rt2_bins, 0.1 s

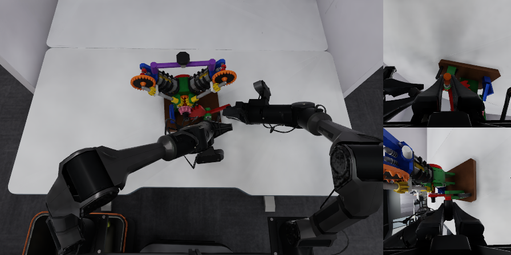R 355 -122 126, 26 81 -52, 6 -55 -83, 18. L 315 -61 93, 49 -22 -84, -5 96 -28, 16. Camera -1 3 849, 39 -1 -92, 1 -100 2

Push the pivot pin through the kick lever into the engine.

0 128 128 128 128 128 128 255 129 128 128 128 128 128 255
